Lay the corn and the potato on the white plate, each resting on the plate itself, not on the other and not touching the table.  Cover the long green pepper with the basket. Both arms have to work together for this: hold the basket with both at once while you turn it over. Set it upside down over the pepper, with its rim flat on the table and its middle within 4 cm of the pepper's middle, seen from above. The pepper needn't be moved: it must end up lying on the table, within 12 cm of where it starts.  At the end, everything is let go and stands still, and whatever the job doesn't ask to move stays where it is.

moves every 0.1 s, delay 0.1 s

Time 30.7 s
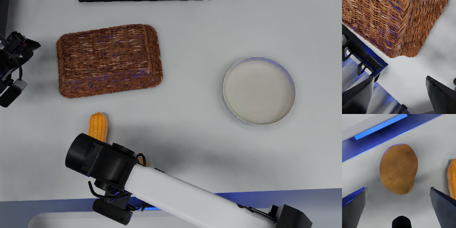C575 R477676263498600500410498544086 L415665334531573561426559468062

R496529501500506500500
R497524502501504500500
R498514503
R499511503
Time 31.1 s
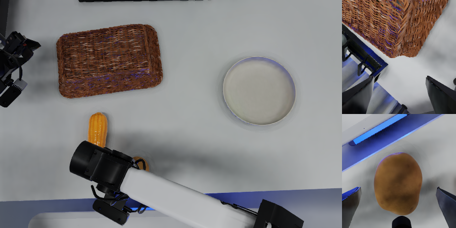C575 R476685262498600500412498548088 L415665334531573561426559468062

R501512503
R502513503
R501511503
R501510503
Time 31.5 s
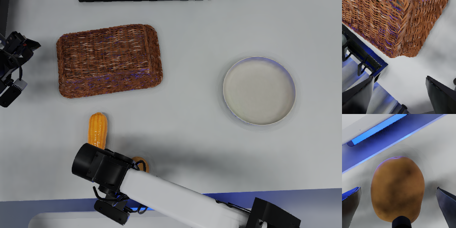C575 R476689262498600500412498548088 L415665334531573561426559468062

R501510503
R501509503
R501509503
R502506503
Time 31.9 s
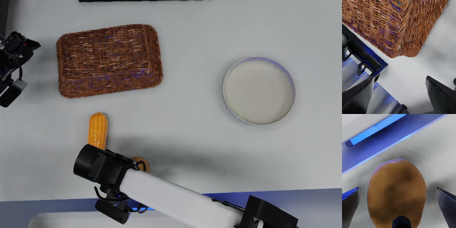C575 R476692262498600500412498548088 L415665334531573561426559468062

R502504503
R502502503
R502502503
R503502503
R503502503
R503502503
R502502503
R502502503
R502501502
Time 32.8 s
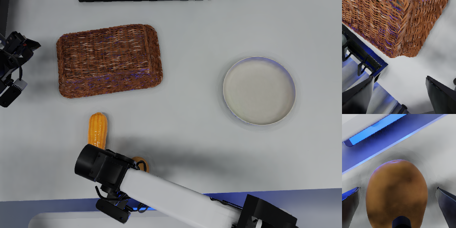C575 R476692262498600500413498548088 L415665334531573561426559468062

R501501502
R502501502
R501501502
R501501502
R502501502
R501501502
R501501502
R501501502
R501501502
R501501502
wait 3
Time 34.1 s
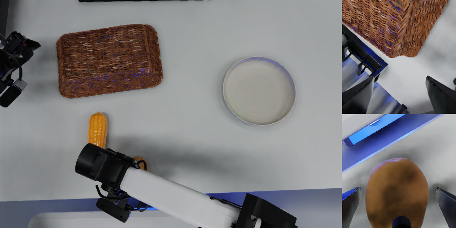C575 R476693262498600500413498549088 L415665334531573561426559468062

R500500500500500500460
R500499500500500500460
R500499500500500500460
R500500500500500500460
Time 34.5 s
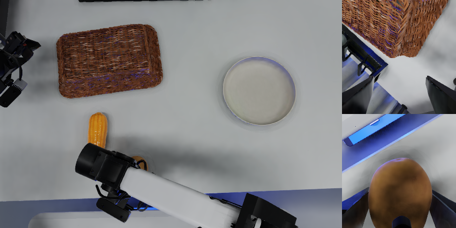C575 R476693263498600500413498549061 L415665334531573561426559468062

R500500500500500500460
R500500500500500500460
hold
R500490500
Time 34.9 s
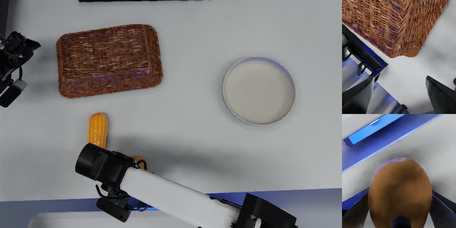C575 R476693263498600500413498549061 L415665334531573561426559468062

R500481500
R506472503500503500490
R513467505500506500490
R521471511500511500490
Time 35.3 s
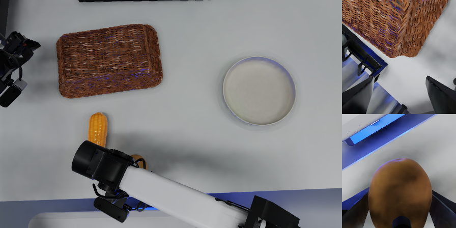C575 R477685263498600500414498551061 L415665334531573561426559468062

R528478515500515500490
R531486517499518500490
R532490518499519499490
R532493517500519500490
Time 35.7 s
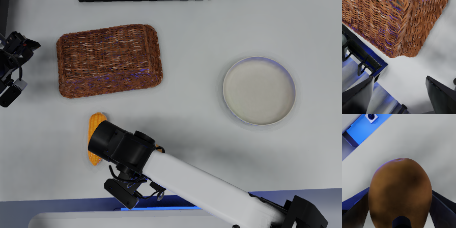C575 R488679271498600501427498568061 L415665334531573561426559468062

R532495517500519500490
R531495518500519501490
R530496519501519501490
R530496519501518501490
